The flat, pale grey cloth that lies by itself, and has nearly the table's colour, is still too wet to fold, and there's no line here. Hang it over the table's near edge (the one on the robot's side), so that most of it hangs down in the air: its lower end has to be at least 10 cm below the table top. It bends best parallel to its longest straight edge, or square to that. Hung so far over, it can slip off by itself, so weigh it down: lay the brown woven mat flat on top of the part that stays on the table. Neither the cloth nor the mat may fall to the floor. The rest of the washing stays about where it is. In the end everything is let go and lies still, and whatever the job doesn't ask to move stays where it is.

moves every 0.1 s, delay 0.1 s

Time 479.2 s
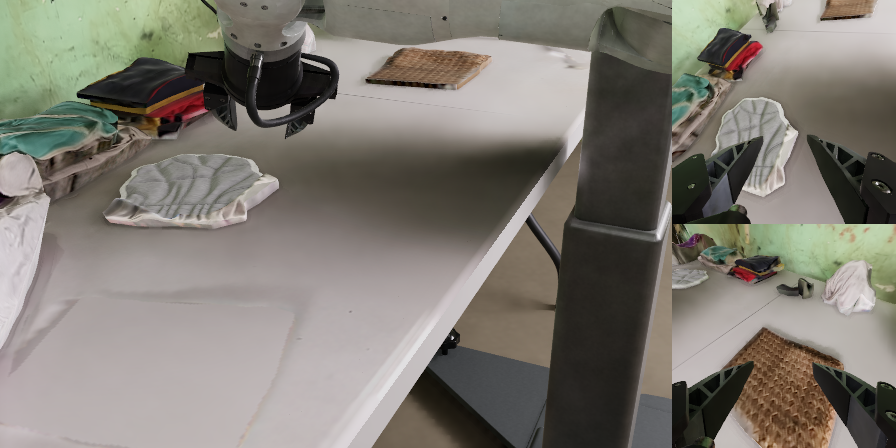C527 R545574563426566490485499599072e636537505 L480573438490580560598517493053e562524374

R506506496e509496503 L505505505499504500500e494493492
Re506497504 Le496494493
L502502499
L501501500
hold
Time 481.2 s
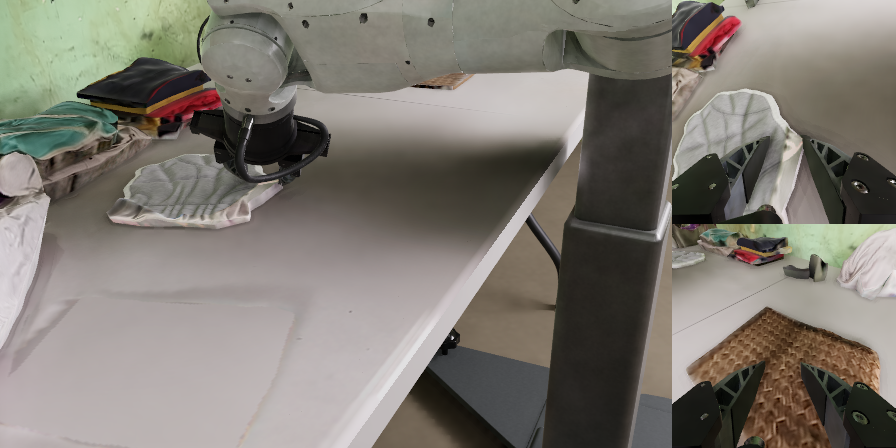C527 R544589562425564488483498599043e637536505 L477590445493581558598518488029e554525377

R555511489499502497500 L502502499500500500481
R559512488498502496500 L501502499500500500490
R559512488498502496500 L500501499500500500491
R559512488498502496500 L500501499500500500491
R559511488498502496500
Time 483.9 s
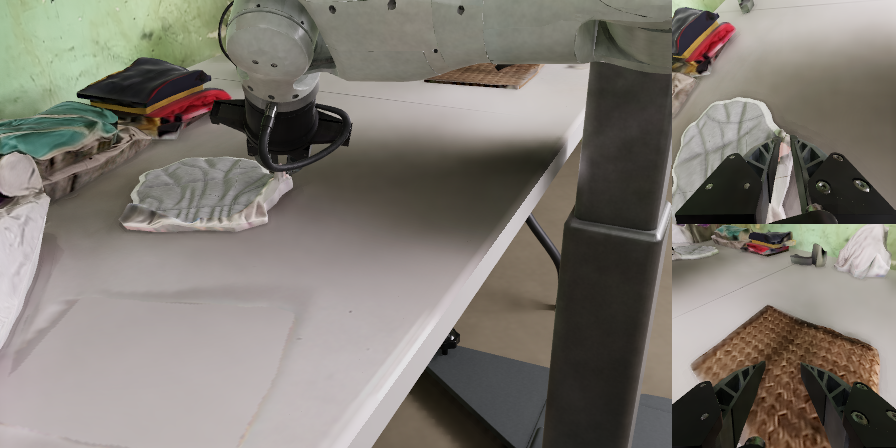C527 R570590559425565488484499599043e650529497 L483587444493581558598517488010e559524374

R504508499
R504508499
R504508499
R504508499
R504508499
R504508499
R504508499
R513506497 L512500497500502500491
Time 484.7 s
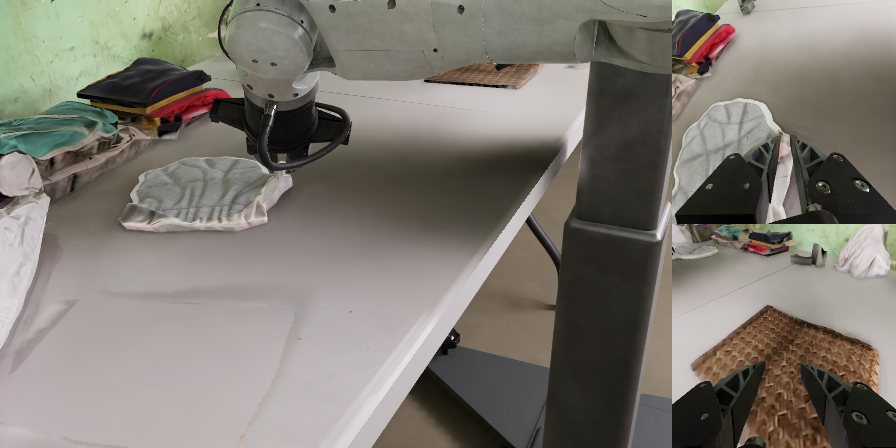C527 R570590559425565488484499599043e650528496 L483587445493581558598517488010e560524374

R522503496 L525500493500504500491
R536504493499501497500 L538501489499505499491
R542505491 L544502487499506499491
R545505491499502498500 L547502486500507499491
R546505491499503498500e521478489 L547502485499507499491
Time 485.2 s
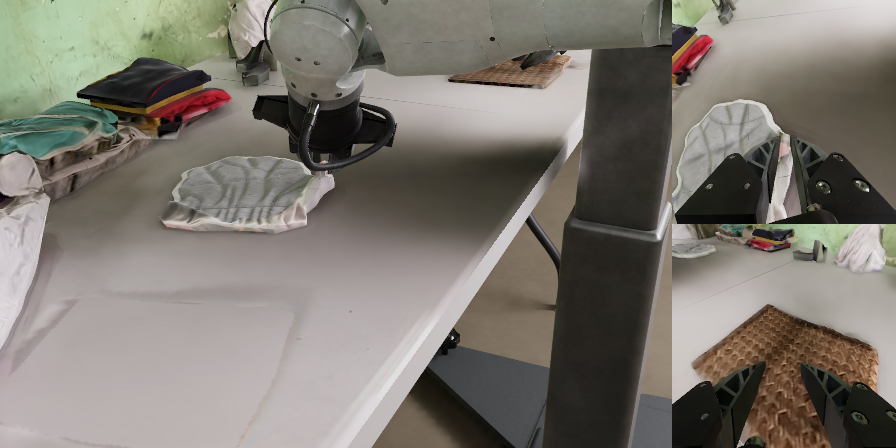C527 R582589557426566489484498599043e654524493 L498586441498581559596518479010e570519370

R547506490498503498500e522477491 L546502486499507499491
R549506489498502498500 L546502486500507499491
R548505491499502498500 L547502485499507499491
R547505490499502497500 L547502485499507499491
R543506490498502497500e515480497 L547501486500507499491
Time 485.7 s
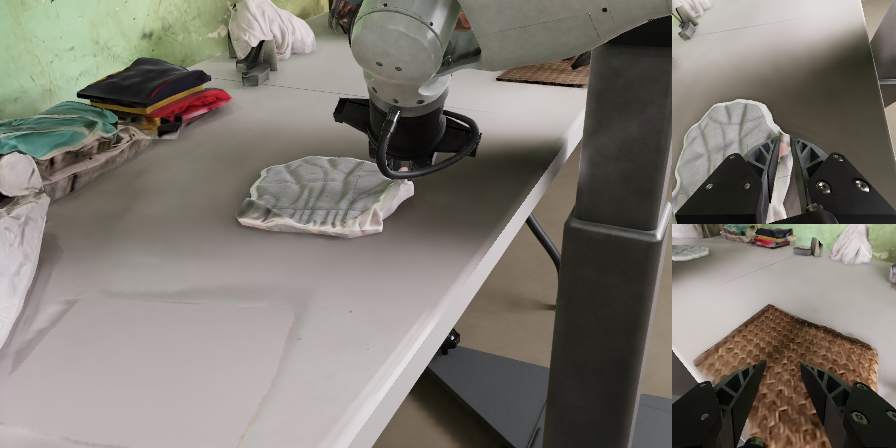C527 R603589554425565492487498599043e662515488 L520586435506581558592518466010e585508365

R540505491498502498500e516480500 L547501486499507499491
R526498493 L547501486499507499491
R513490496 L547501486500507499491
R503484498 L547501485499507499491e531475509
R499481500e511483500 L547501486499506499491e532477513
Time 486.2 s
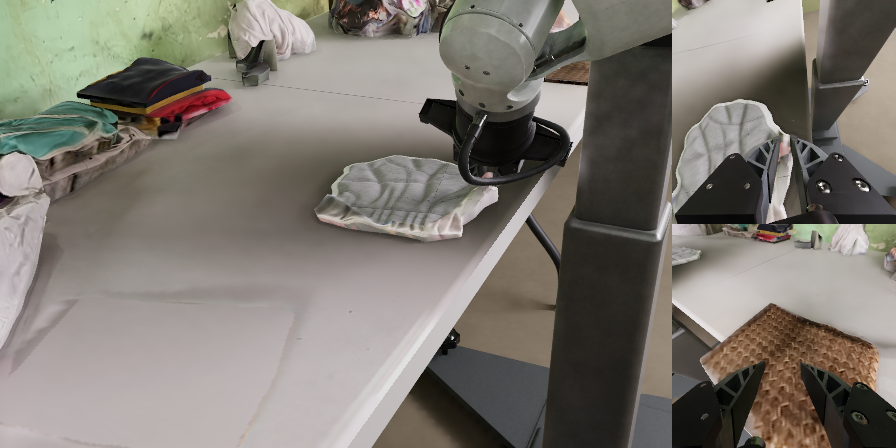C527 R615587551426567492489500599043e667508486 L543586429513581557587518454010e598495365

R499488500e510485503 L540500489500505499491
R501496499 L536500489500505499491
L521500494e515492510
R497499501 L509500498e510500509
R497499501
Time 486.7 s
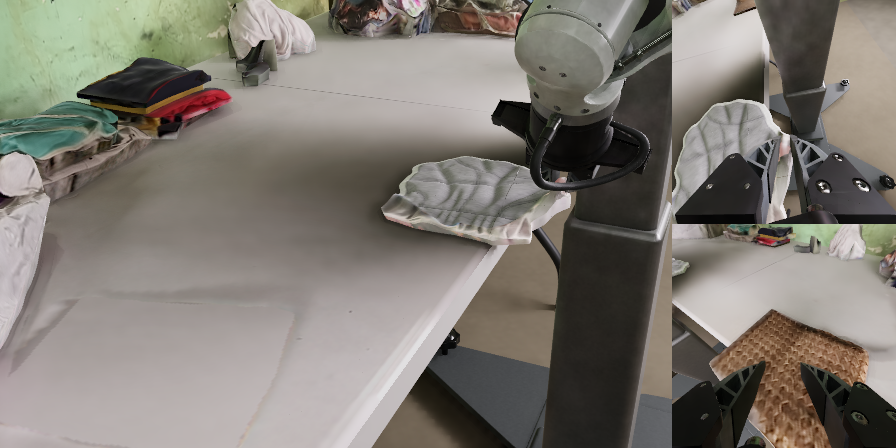C527 R616584551427567492490500599043e670503486 L559586424519581556583517447010e608486369

R497499501
R498499501
hold
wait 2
R508497499511498501500
R516495499522496501500
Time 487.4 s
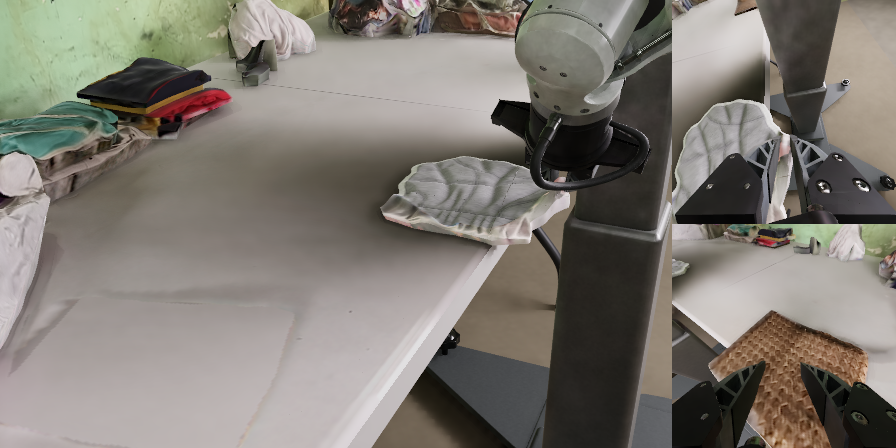C527 R615583552426567494488496599043e669503485 L559586424519581556583518447010e609487370

R523495496524498500505
R522494495524498501505
R522496494525498501508
R521498494525498501506
R519500494524498501505
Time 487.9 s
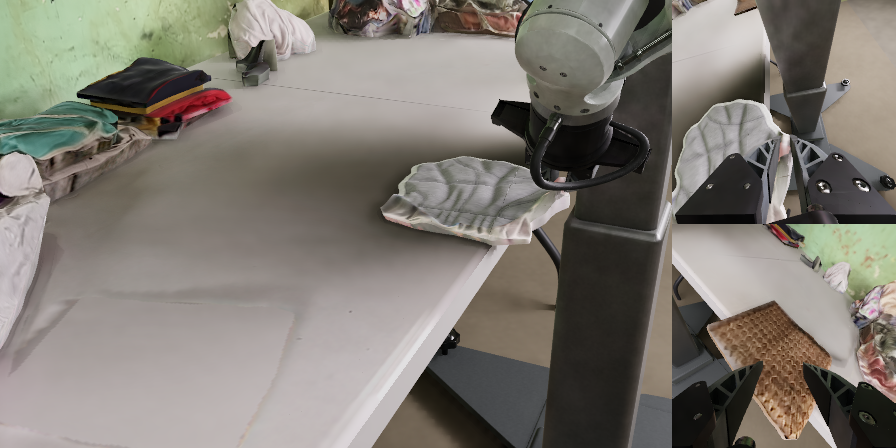C527 R625580551424563518481452586050e664501472 L559586424519581556583518447010e609487370

R517502495524498502500
R521504488526494500500e530459513
R524504484531492500500e520474511
R522505479536490501495e509492508
R520507476539489503495e506503512
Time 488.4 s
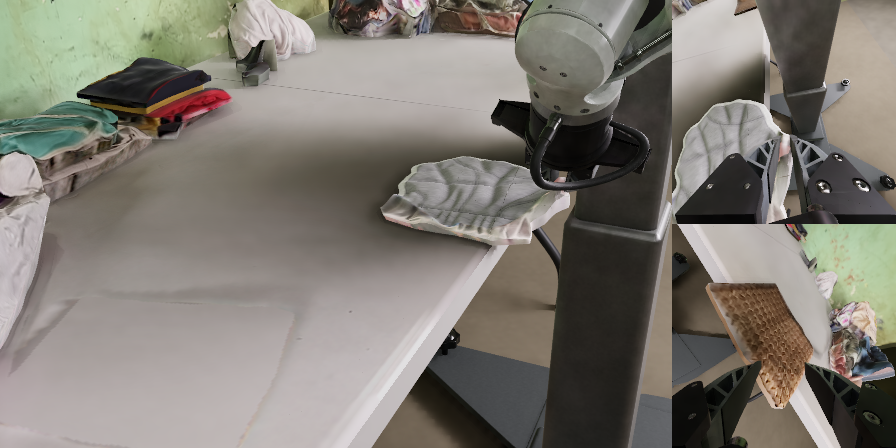C527 R632582553425554537480427566052e666496471 L559586424519581556583518447010e609487370

R517508473542487504494
R513508469544485504500e503523525
R503512471538485505500e501529529
R494516473530485505500e498533531
R491512481517488504500e497525523
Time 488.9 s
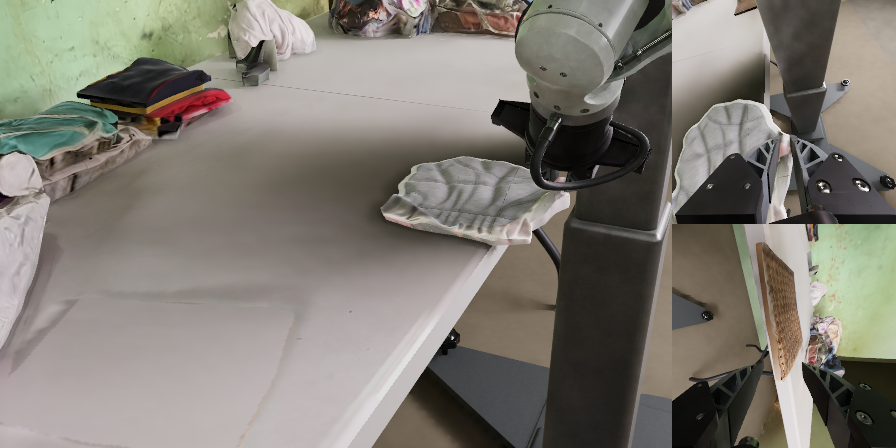C527 R639587549421533553477406524046e667500476 L559586424519581556583518447010e609487370

R494508495504495501500
R499501502
hold
hold
R492502505
R483504511
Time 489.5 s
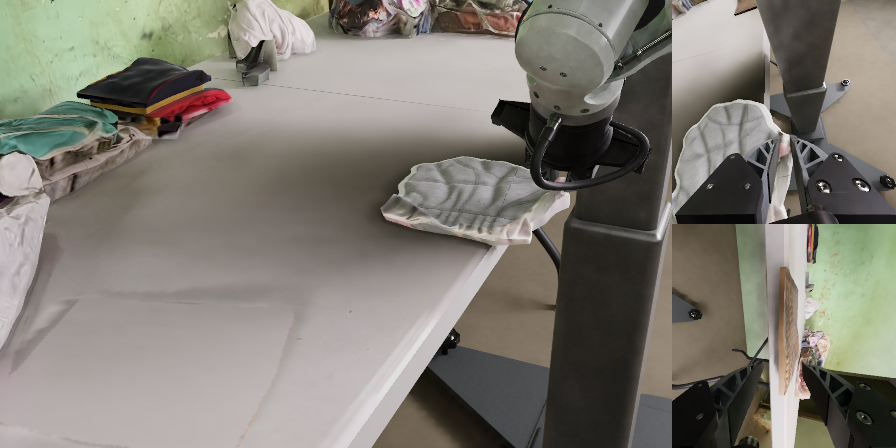C527 R637589547417527549477404513046e666506481 L559586424519581556583518447010e609487370

R477504514500501501494
R476504514500501501494
R476503513500500501494
R477503513
R487502508500501501460
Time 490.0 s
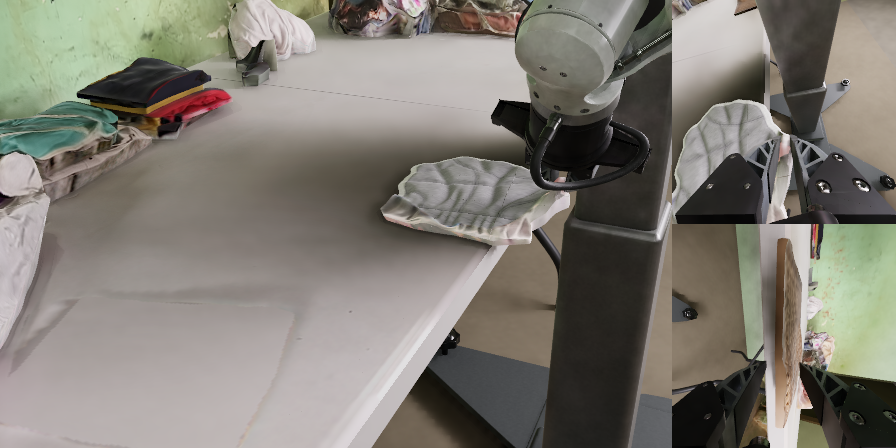C527 R627592553417527549476404514040e664509480 L559586424519581556583518447010e609487370

R495500503500501501461
R500500499500500501475
R500503498499500500489
R500503498499500499489
R500502498499500499489
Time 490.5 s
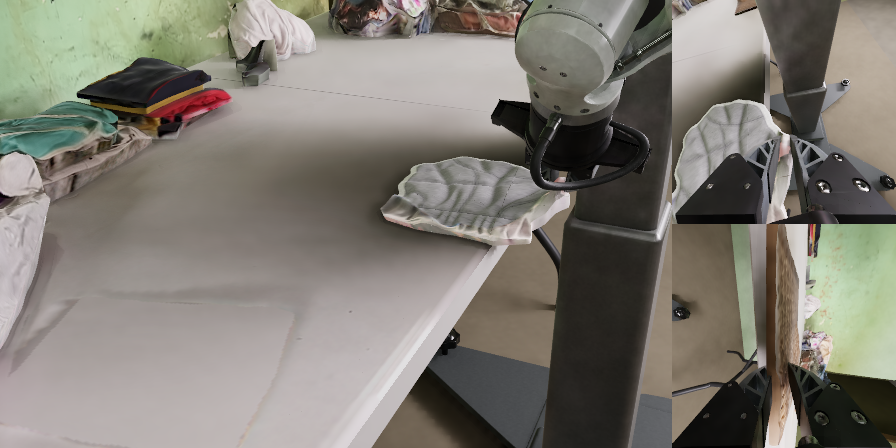C527 R624591555417525550478403513012e663509480 L559586424519581556583518447010e609487370

R501487498
R501472498
R493456504e509470481
R484450510501500500492e506470480
R476459513501499501495
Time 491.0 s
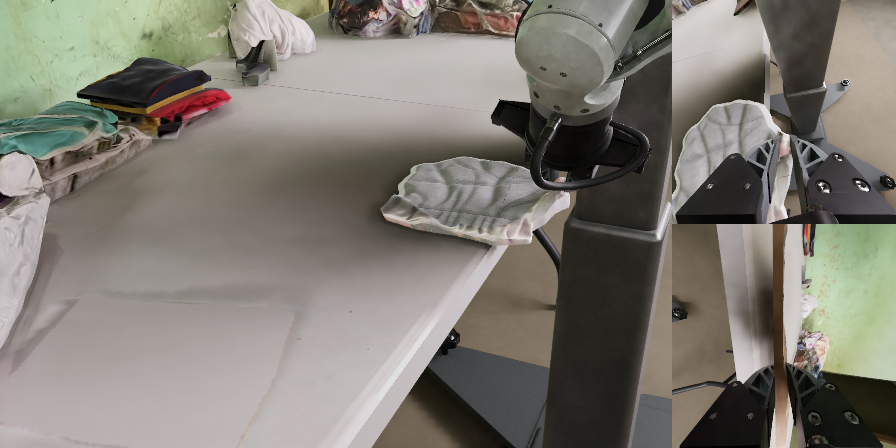C527 R621580556417527549477404514006e665503475 L559586424519581556583518447010e609487370

R473472516501500501495
R482485510501501502495
R493490504
R499496501
R499496502
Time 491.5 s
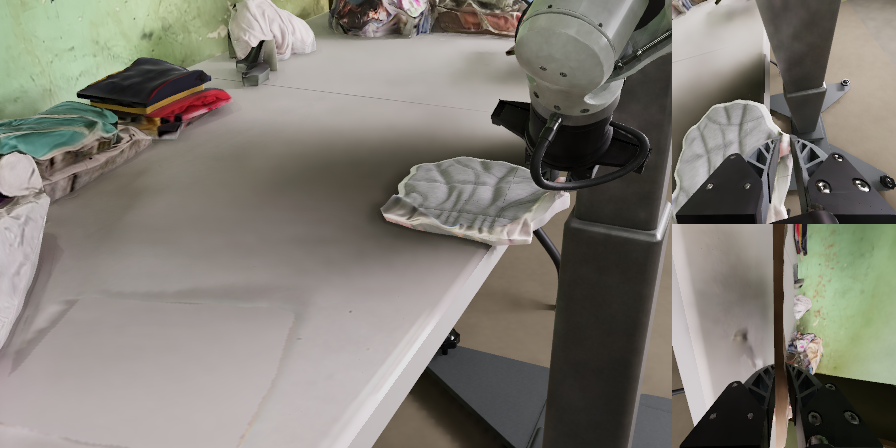C527 R614572560417527549476404514006e664500471 L559586424519581556583518447010e609487370

R499496502
R499496502
R499497501
R500498501
hold
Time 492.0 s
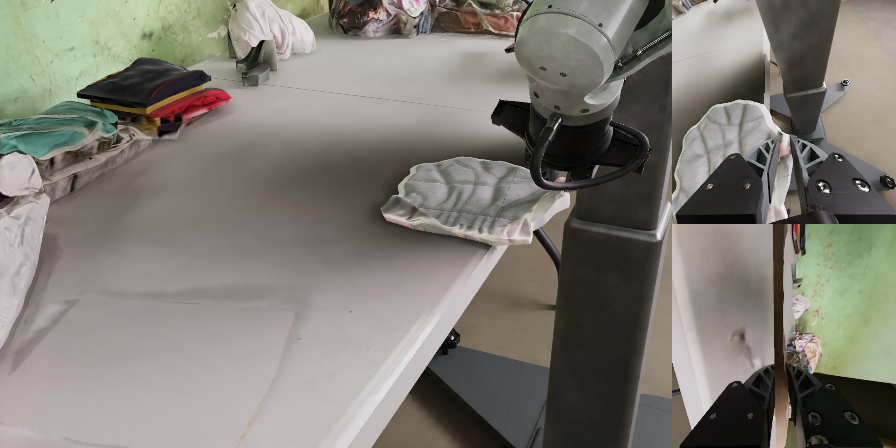C527 R613571560417526550478404514006e665500471 L559586424519581556583518447010e609487370

hold
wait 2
R487499492500492500495
R474499485500485500495
R459500476500478499495 Le508507510
R452500472500474499495 Le510509513
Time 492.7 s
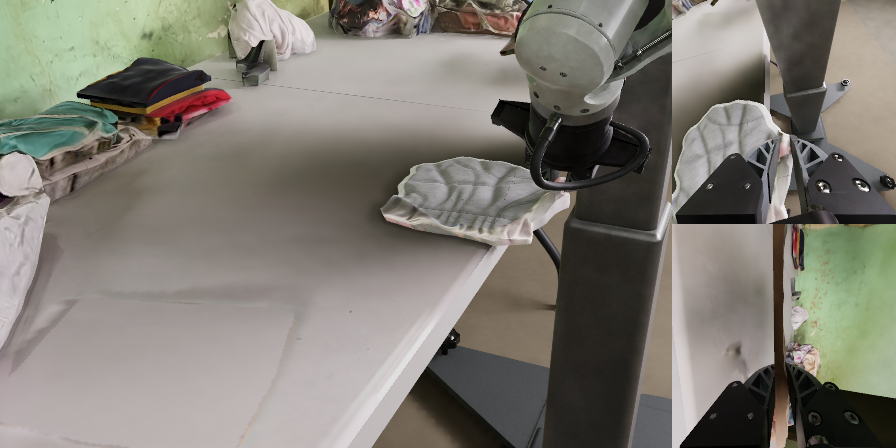C527 R607571556411526538476403510006e666500475 L559586424519581555583517446010e609487370

R449498470500472500495 L498500501
R449498471500472501495e516502544
R449498469500472501495e514503550
R451499467501471500495 Le510509515
R454498465501471500495 Le511511518
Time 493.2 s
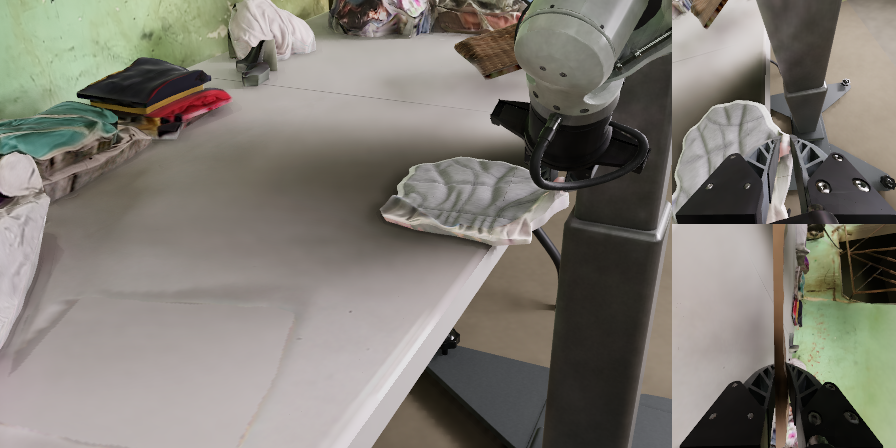C527 R582571540404526494474403499006e672501493 L559586424519581555583517446010e611489373

R456497464501472500495 L498500501
R458497460501474500495e497508555
R459497457502476500495e494507556
R465498451503478499495 L508499494499501500491e510501513
R466497449503481499495 L515498489499502500491e513495514
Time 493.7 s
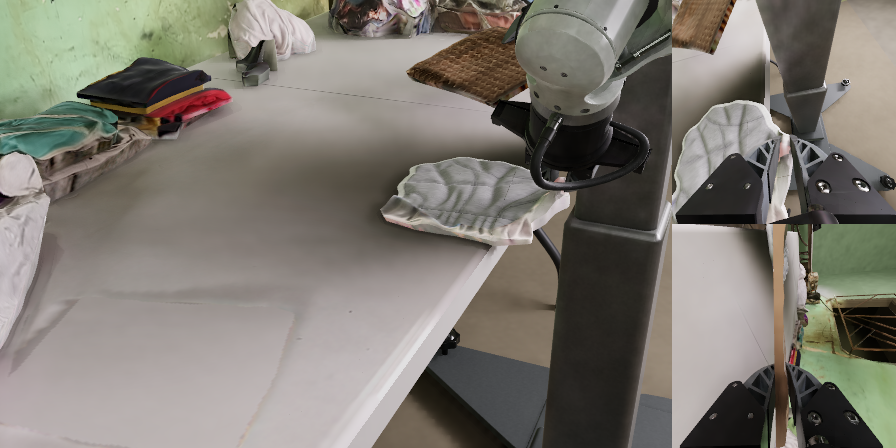C527 R562571519416528453475404487006e670507515 L559586424519581555583518446010e614490377

R469496446502482500495e484514529 L519498486500502499491
R470495446502483500495e481514533 L520498485500503499491
R475497445502482499495 L521499484
R475495445502483500495 L521498484499502499491
R473495445502484501495e467527516 L522498483499503499491
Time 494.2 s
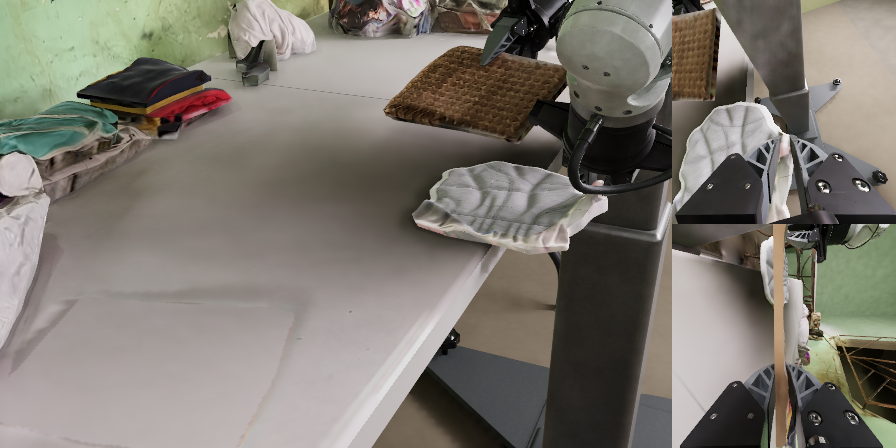C527 R549571491436532430477405477006e661516525 L568585418521581555580518442010e618485380

R471494444502484501495e461528518 L521498484
R476497446503486500495 L514499490
R477497445502489501495 L506500496
R484497440499494501495e473520491
R487498440e479514491
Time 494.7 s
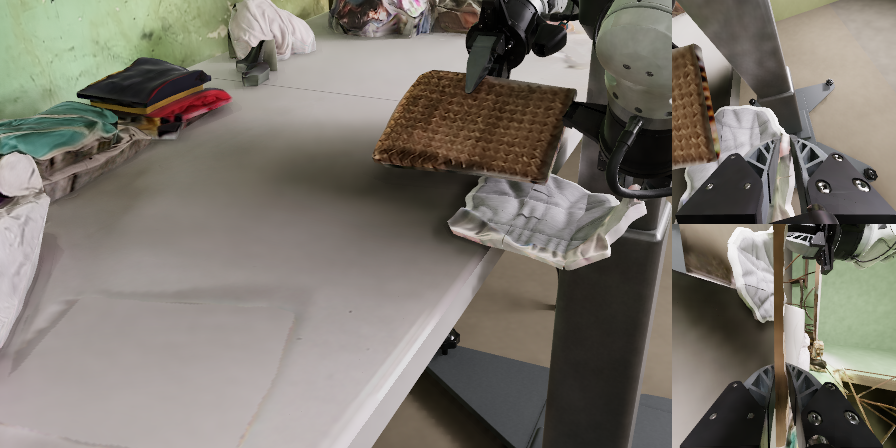C527 R539571461454535419482406469006e646529526 L574584413523581554579517441010e621481382

R495505453
R495507464
R497514481
R499518491e491503504
R499517499502500499514e493501508
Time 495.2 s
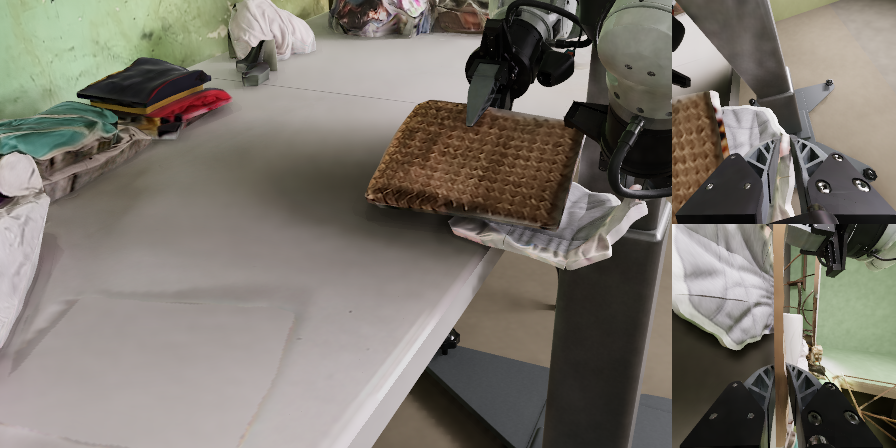C527 R536575443454534418483406470006e639534521 L574584413523581554579517441010e621481383

R501512501503500499512
R500508501503500499526
R502509499504499498519
R503507502503500498524
R504505504502500499515 Le497498495
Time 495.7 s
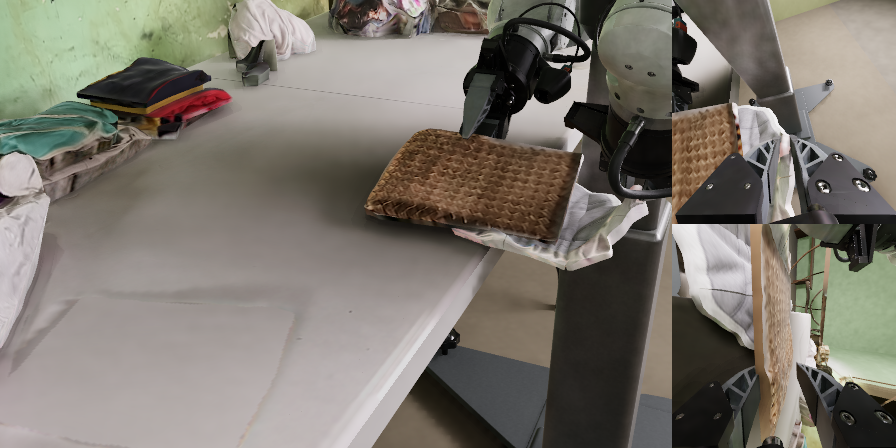C527 R536580443455539420481408466036e637534523 L574584413523581554579517441010e621481383

R509504514502500499508 L497514501505501509491e503506506
R513503523 L496527503510501517491
R515502526e509487527 L496534506513499520491
R516502526e508486528 L495536507514500522491
R511493534 L493538510516501525491e478522478
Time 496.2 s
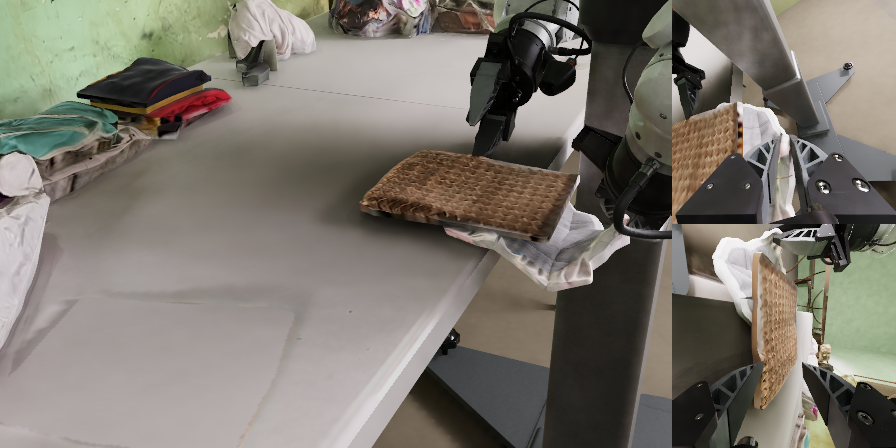C527 R540581452455540420480408465047e641530529 L571593413506579561572539443010e619484382

R507484540 L489540513518501528491e467530470
R506480538 L488540514519503529492e461539472
R506482534 L489538515519504529491e459550482
R505491519e501487520 L495524511513503519491e471537491
R504500507e499493512 L501511506505503507491e486517497
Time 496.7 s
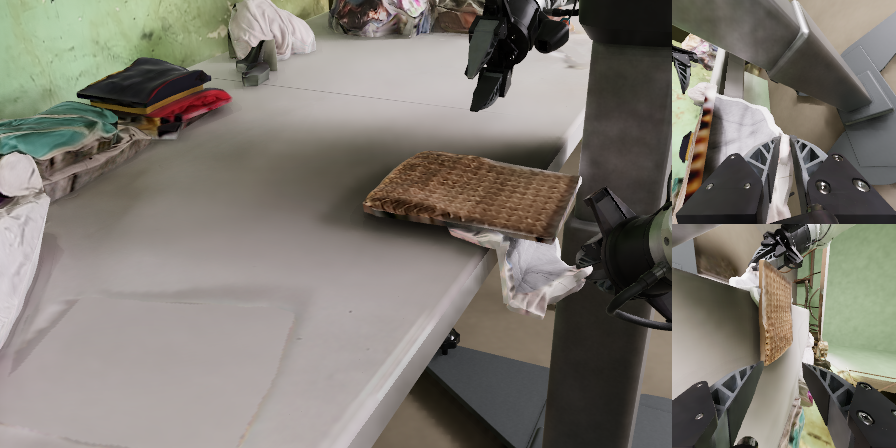C527 R542572468455540421480408465047e644523540 L564609417477559577549575456010e609496374

R503502501 L501502502
hold
hold
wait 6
L500500500500500500514
L500500500500500500506
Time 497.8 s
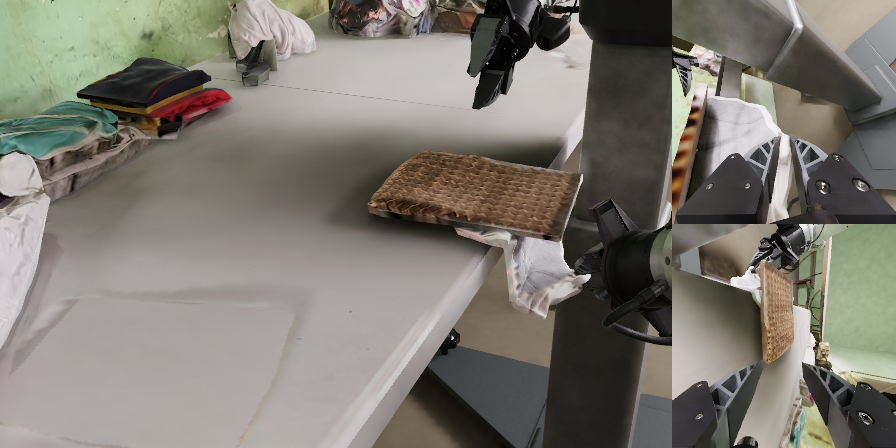C527 R543572469455541421480409464047e644521543 L564610418477557579546578457011e606500374

hold
hold
hold
hold
hold
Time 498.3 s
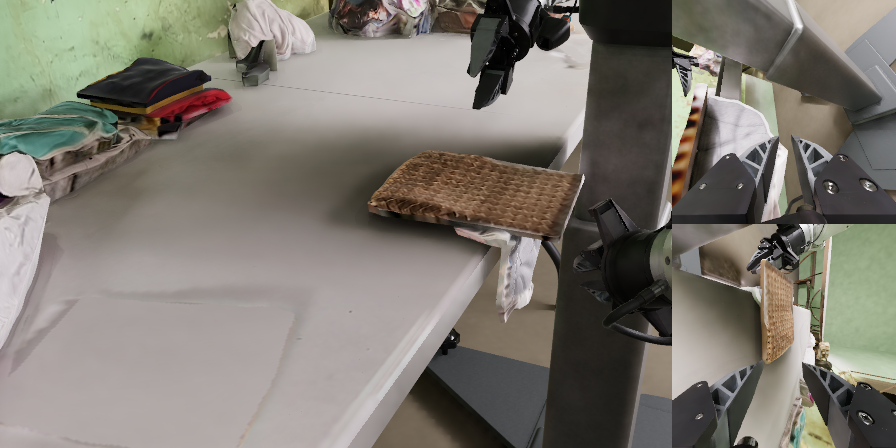C527 R543572469455541421480409464047e644521543 L564610418477557579546578457016e606500374

L501500500500500500513
L501500499500500500513
L511492494500500499512
L521485488500500499505
L525483485500499500506
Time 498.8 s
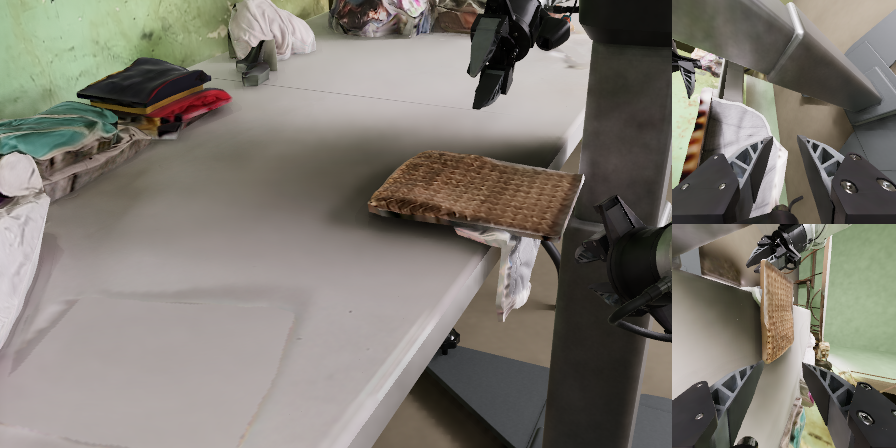C527 R543572469455541421480409464047e644521543 L567608417477556579546578458031e607498373

L523483485
L514490491
L505497496
hold
hold
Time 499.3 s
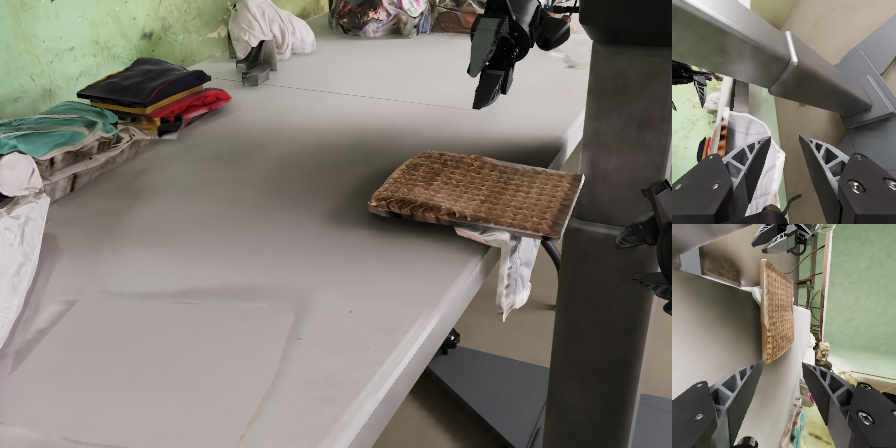C527 R543572469455541421480409464047e644521543 L574603413477556579546578458035e609491372

hold
hold
hold
hold
hold
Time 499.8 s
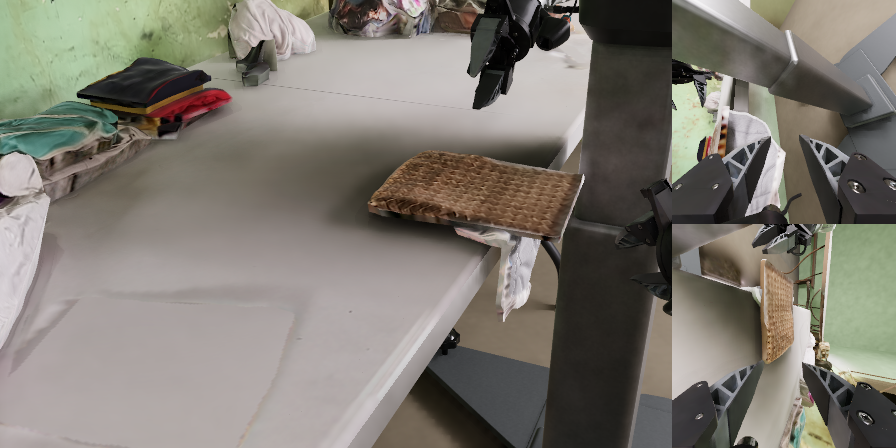C527 R543572469455541421480409464047e644521543 L574603413476556579546578458035e609491372

hold
hold
hold
hold
hold
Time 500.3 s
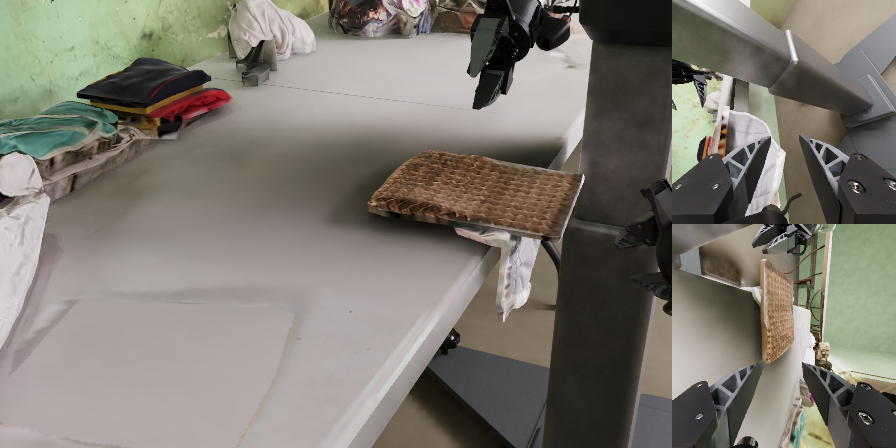C527 R543572469455541421480409464047e644521543 L574603413476556579546578458035e609491372

done
